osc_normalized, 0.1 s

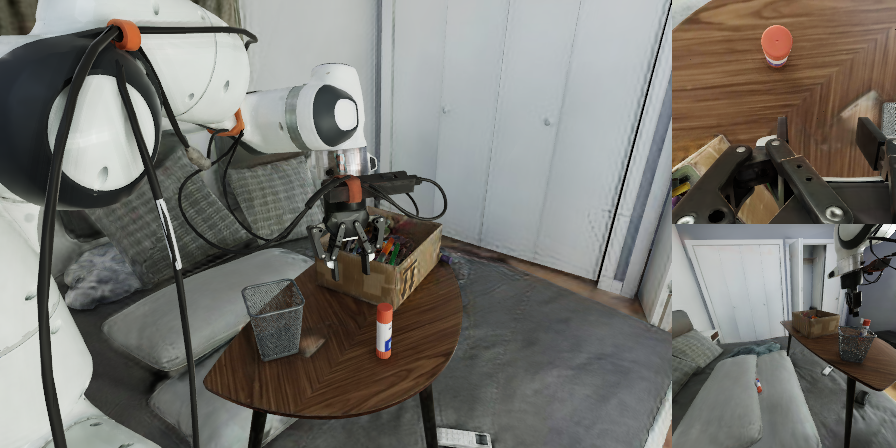R 481 5 141, -17 -20 -97, -82 57 3, 55. Camera -64 -358 564, 73 52 -45, 57 -82 -3

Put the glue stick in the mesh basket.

[0.002, -0.057, -0.006, 0.038, -0.029, -0.002, -0.24]
